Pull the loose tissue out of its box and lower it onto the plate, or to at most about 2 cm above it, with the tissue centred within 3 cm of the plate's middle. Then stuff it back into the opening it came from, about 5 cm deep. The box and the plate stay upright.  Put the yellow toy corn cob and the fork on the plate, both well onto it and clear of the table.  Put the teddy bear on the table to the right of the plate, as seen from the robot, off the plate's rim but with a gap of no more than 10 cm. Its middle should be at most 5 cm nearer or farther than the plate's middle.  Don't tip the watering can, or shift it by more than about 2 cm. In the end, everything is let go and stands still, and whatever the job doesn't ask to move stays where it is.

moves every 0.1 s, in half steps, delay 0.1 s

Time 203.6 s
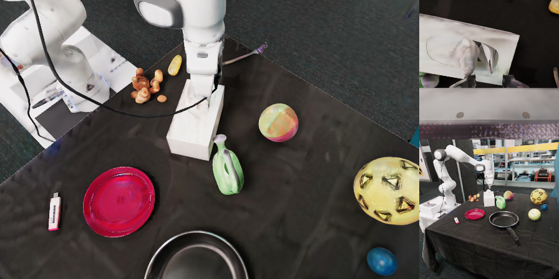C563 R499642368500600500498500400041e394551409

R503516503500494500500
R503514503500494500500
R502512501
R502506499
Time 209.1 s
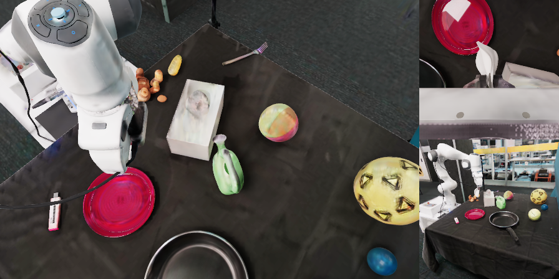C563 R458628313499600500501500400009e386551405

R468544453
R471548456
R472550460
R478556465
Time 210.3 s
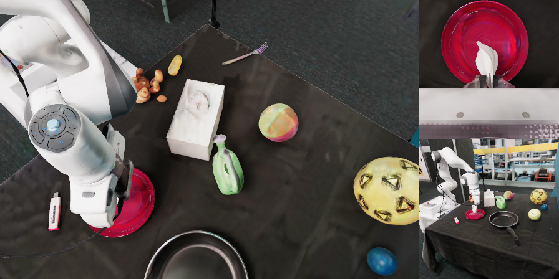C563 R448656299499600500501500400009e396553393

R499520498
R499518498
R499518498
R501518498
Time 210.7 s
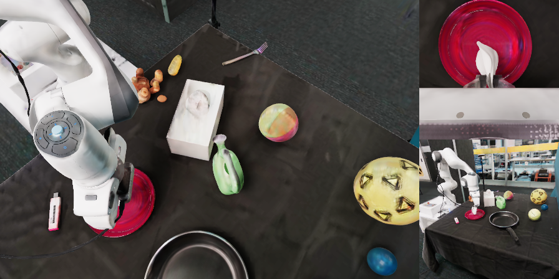C563 R448659299499600500501500400009e398554392

R501518498
R501512498
R499506498
hold
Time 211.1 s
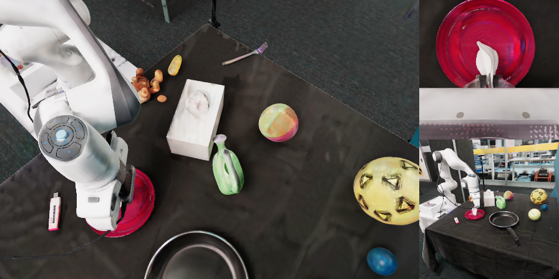C563 R448662299499600500501500400009e399554391

hold
hold
hold
hold
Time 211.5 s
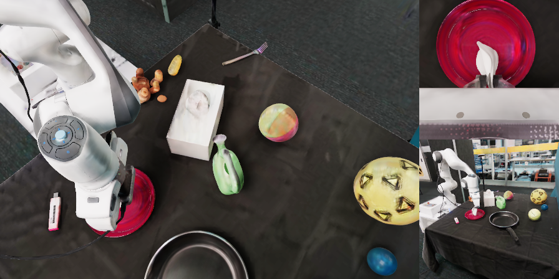C563 R448661299500600500501500400009e397553392

hold
R502478501
R502454501
R507416510
R509396518
R522396533
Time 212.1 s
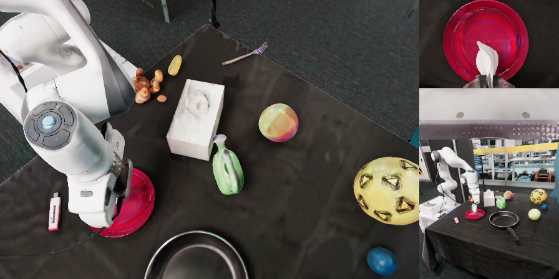C563 R449647301501600500501500400009e393552396

R531406543
R545422558
R550426567
R545444564
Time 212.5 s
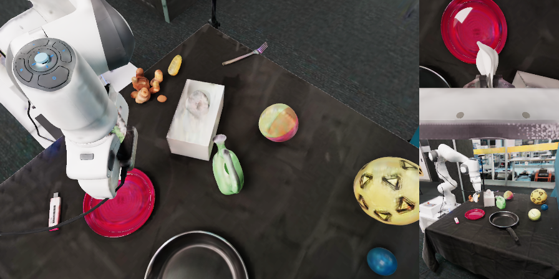C563 R459627314501600500501500400009e387551405

R538460554
R533474545
R536474548
R538472554
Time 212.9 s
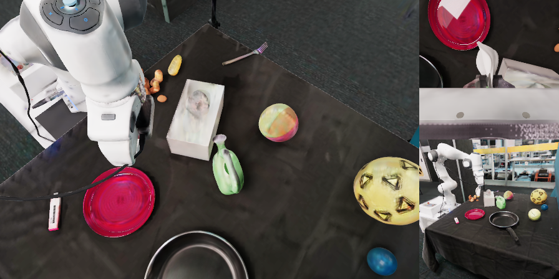C563 R466622323500600500501500400009e385551408

R538476554
R537480552
R540482553
R540482553
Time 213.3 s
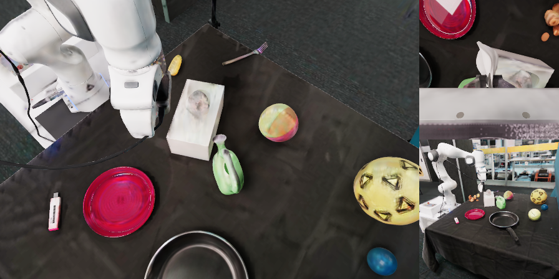C563 R476617336500600500501500400009e384551411

R540484555
R540486553
R538488554
R540488555
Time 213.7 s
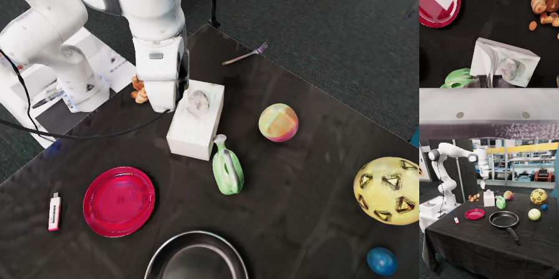C563 R485615347500600500501500400009e384551412

R540490555
R542492553
R541498551
R542502553
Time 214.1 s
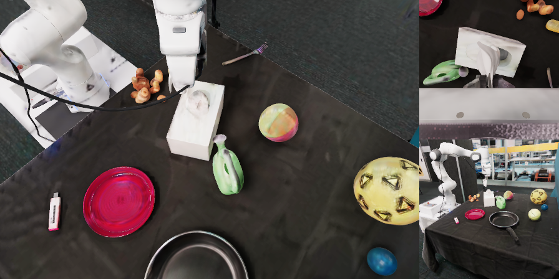C563 R493614359500600500501500400009e386551412

R539512551
R538522547
R528536532
R518544520
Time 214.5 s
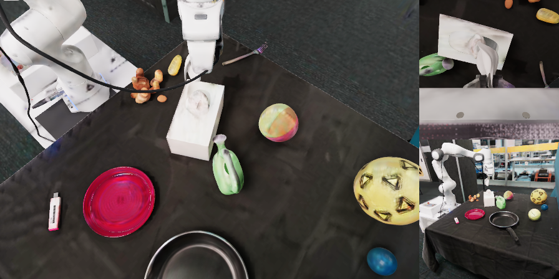C563 R500618367500600500501500400009e389551412

R506550507
R503548503
R501542502
R502530501
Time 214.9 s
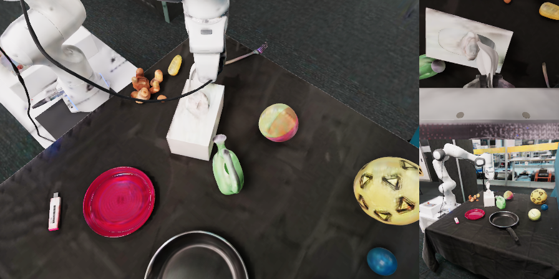C563 R500629368500600500501500400008e392551411

R502522499
R502520499
R500518500
R500514500
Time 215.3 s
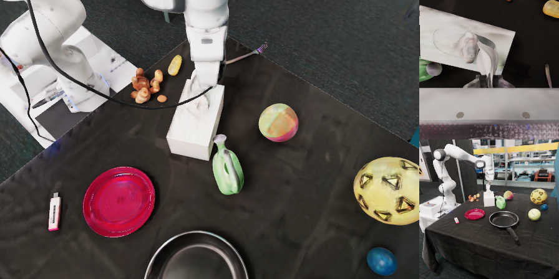C563 R500633368500600500501500400008e393551410

R500512500
R502514501
R502516501
R502510499
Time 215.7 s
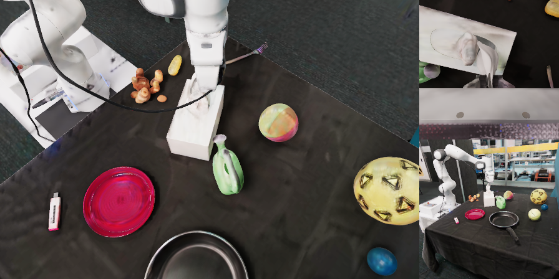C563 R501635368500600500501500400008e393551410

hold
hold
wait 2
R500512500
R498528501
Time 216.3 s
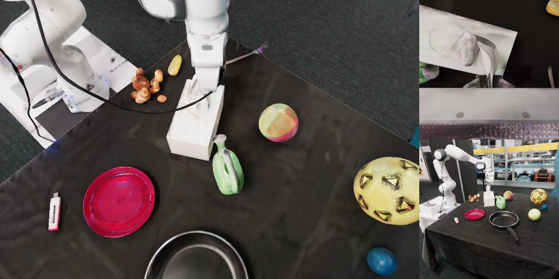C563 R501636368500600500501500400008e394551409

R500548500
R502554499
R502546499
R501534502
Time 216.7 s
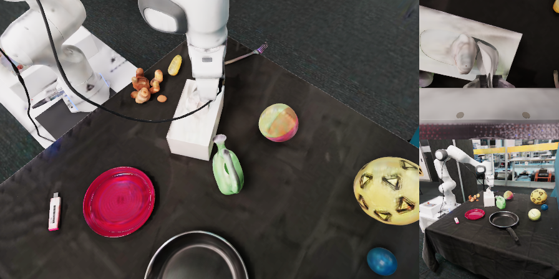C563 R500647368499600500501500400008e397551408

R501526502
R501522502
R502514499
R500510500
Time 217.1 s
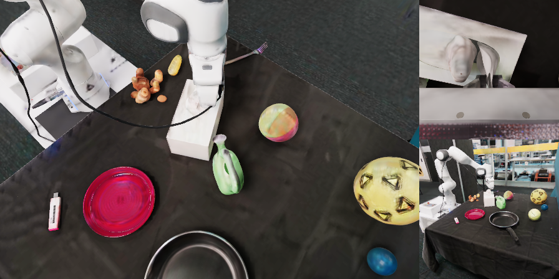C563 R500651368500600500501500400008e399552407

R500510500
R500516500
R502518499
R502516499
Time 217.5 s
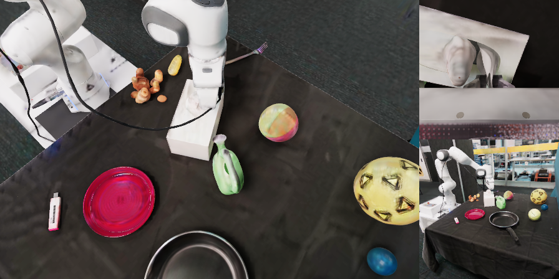C563 R500653368500600500501500400008e399552406

R500510500
R500504500
hold
hold
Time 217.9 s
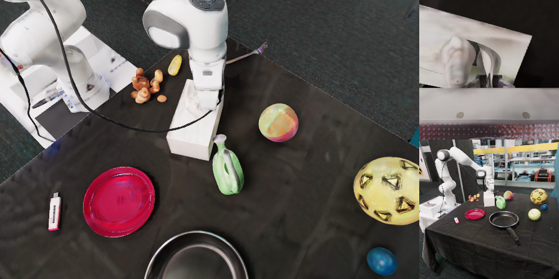C563 R501654368500600500501500400008e400552406

hold
R500500500499500498526
R501500502500500500526
R499502502500500500516
hold
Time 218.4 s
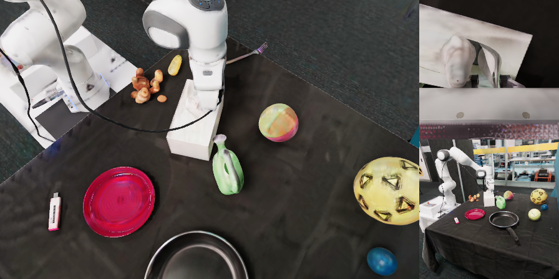C563 R501654368500600500501500400033e400552406

hold
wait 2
R500476500
R500454500
R499434504500498500500
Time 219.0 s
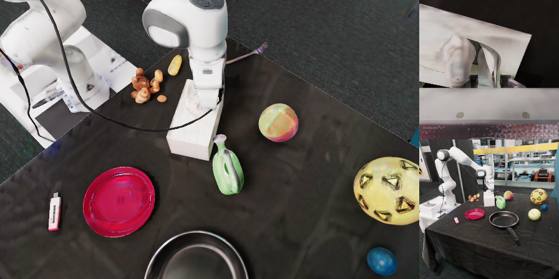C563 R501650368501600499501499400033e399552407

R502436508
R510454522502494501500
R517466533502494501500
R526480549501492502500
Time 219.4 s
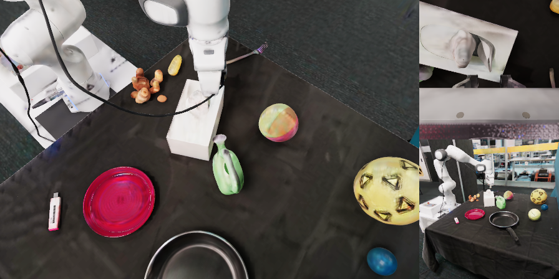C563 R503639372501600500504500400033e395551409

R532486555501490502500
R536498561501490502500
R537508558500490500500
R535512557500490500500
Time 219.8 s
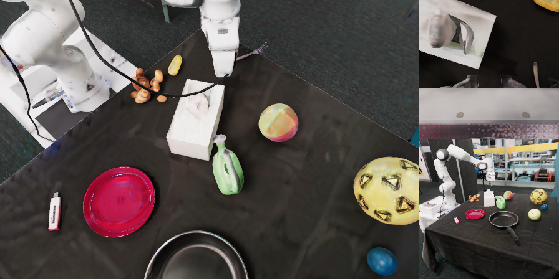C563 R509638384500600500512500401033e398551410

R535512559500490500500
R535514557501490502500
R536516554500490500500
R536520554500490500500
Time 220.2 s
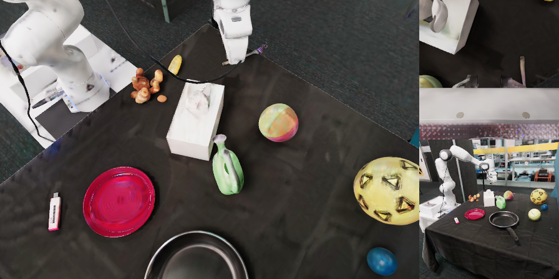C563 R517642398500600500521500402033e404553409

R535520557500490500500
R535522557500492500500
R536526554500492500500
R533530551500490500500
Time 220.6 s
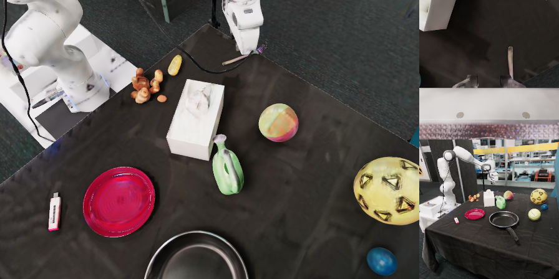C563 R523646409500600500527500404033e411554408

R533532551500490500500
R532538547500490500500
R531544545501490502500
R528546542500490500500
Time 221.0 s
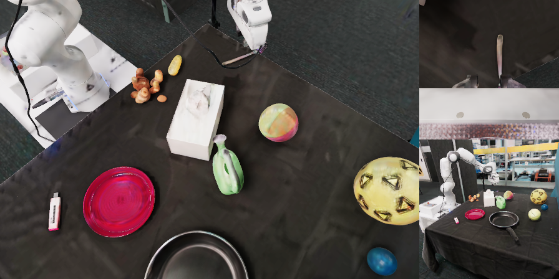C563 R530656421500600500535500406033e420558408

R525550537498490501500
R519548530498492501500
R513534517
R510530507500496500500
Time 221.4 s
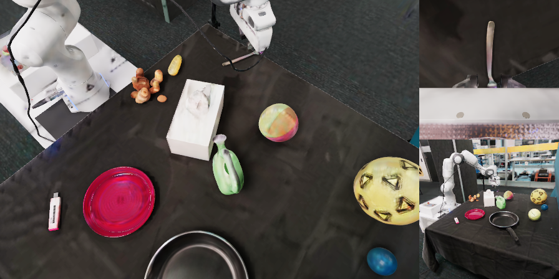C563 R533664426500600500540500408033e427561407

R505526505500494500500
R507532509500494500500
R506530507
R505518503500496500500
